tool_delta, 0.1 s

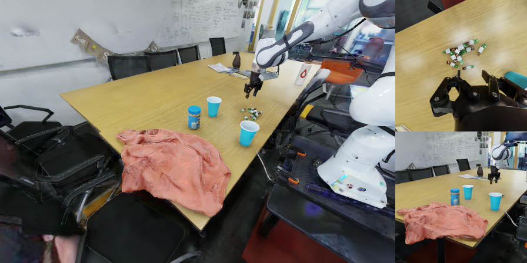R 381 435 968, 0 100 0, -87 0 -50, 68. Camera 565, 2 61 79, 100 -4 0

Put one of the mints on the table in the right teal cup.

R495504511500500527478
